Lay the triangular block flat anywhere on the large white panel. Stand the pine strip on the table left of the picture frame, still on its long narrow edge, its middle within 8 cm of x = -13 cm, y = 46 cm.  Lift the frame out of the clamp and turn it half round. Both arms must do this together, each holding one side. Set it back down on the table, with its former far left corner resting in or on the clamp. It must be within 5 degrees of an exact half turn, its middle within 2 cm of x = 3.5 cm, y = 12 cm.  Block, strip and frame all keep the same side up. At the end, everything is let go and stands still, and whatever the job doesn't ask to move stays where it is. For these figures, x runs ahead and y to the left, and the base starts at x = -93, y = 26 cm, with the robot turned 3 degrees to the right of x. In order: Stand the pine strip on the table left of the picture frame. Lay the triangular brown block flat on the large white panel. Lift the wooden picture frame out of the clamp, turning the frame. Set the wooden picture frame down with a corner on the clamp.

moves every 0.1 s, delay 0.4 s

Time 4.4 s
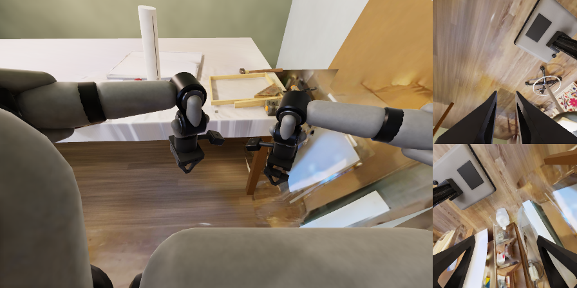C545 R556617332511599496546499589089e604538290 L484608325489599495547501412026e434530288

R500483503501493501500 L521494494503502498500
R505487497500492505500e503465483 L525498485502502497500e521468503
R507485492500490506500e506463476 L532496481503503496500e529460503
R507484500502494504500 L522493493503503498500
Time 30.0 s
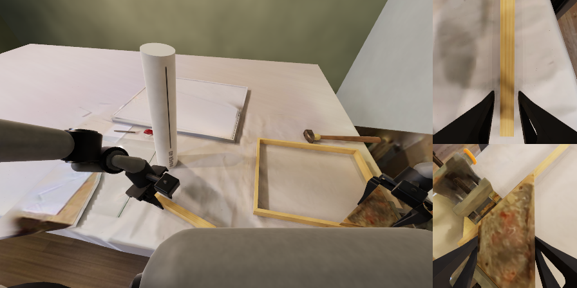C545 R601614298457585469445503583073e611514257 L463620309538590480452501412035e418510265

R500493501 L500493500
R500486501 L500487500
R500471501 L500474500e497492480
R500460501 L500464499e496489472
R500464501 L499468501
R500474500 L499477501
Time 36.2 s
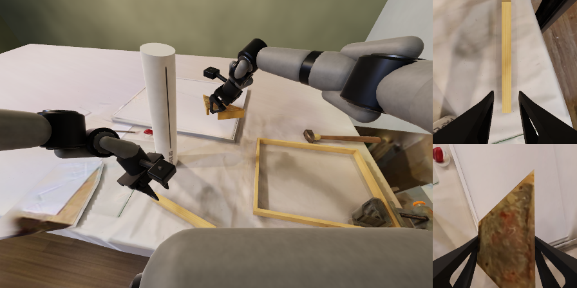C545 R496597398458586529557500582073e553530312 L462607309537591480451501413035e418505255

R489527498
R497525497
R497517498
R500513500
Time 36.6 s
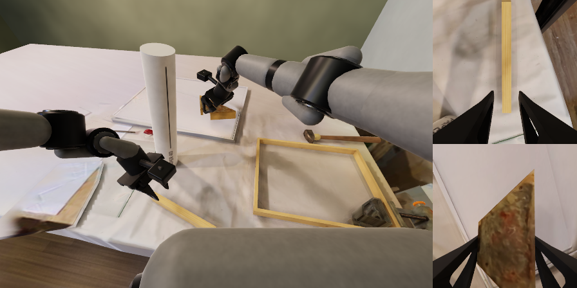C545 R491603404462587532563500578073e539533312 L462607309537591480451501413035e418505255

R497507499
R495504498
R496502499501499500518
R497501499501500500518
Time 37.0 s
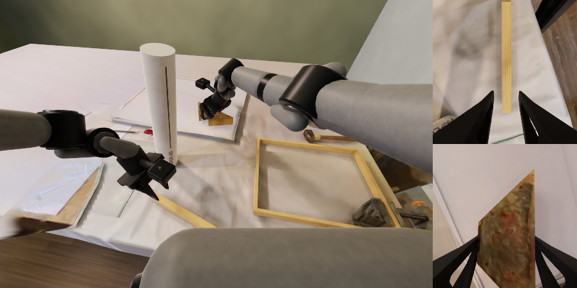C545 R491611404461587531563500578073e536537313 L462607309537591480451501413035e418505255

R499502500500500500515
R502501502
R501503498
R499504497
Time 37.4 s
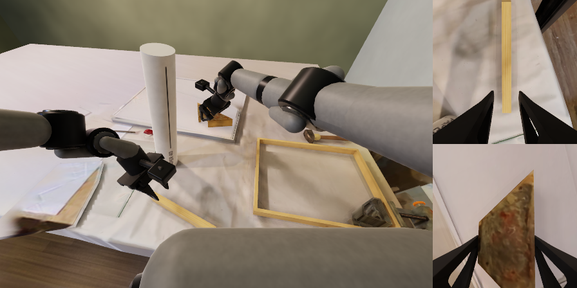C545 R489612403460587531562501578082e536537313 L462607309537591480451501413035e418505255

hold
R501488501
R499477499
R501467502
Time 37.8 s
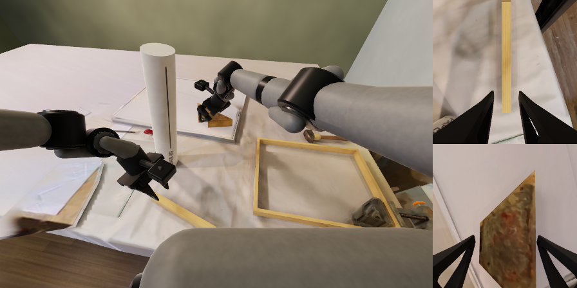C545 R489613403461587530562501578089e536537313 L462607309537591480451501413035e418505255

R501465504e508486499
R506481503e509494501
R505494502
R505500501
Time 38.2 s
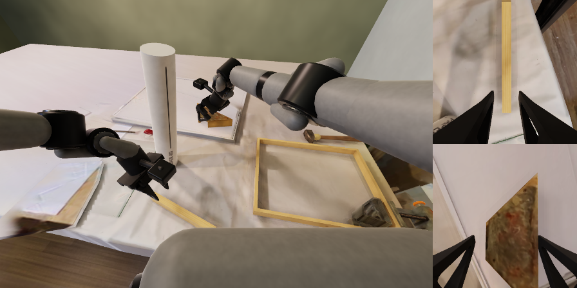C545 R487608402459586530561502579089e535535312 L462607309537591480451501413035e418505255

R503501501
R503501501
R503501500
hold
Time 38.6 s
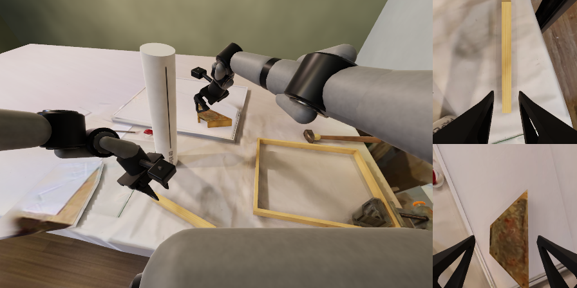C545 R487600403459586531561501579089e537531312 L462607309537591480451501413035e418505255

hold
R507500495499501499460
R514501492499502498460
R528500489498505497460
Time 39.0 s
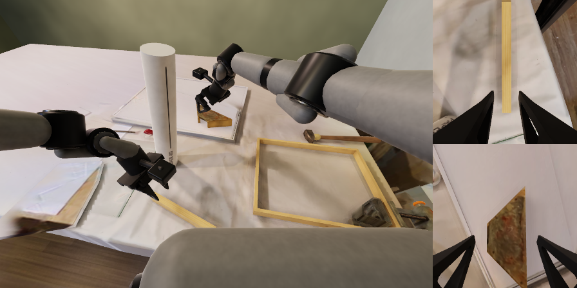C545 R488601403460586531562500579089e538531312 L462607309537591480451501413035e418505255

R537498488497507497481
R537499488497506496500
R536500488497506496500
R534499485497505496500
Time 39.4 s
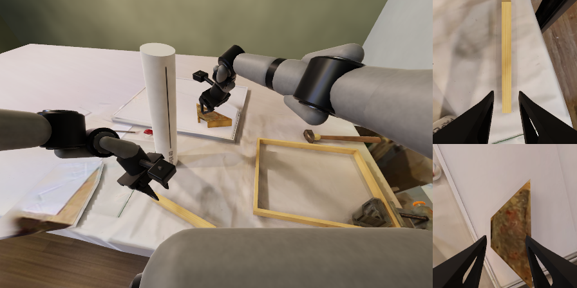C545 R491601399461587530563502577039e544531312 L462607309537591480451501413035e418505255

R535499484497505496500
R537500484497506496500e534502494 L505500500501502500500
R538500483497506496500e533503493 L511500500501504501500
R535503482496506497500 L515499500502505501500
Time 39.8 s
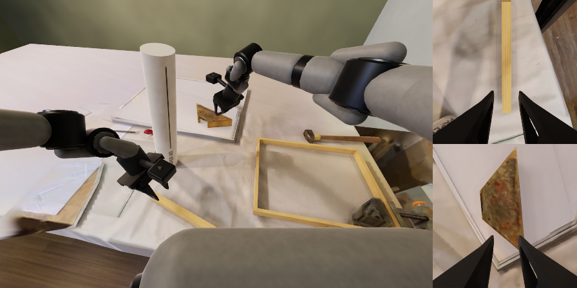C545 R503602394467590528569503573035e556531312 L462607309537591480451501413035e418505255

R536503483496506497500 L523500501503508502500
R536502482496506496500 L530500501503511504500
R535503481496506496500 L535500501504512503500
R535502482496506496500 L537499503505512503500
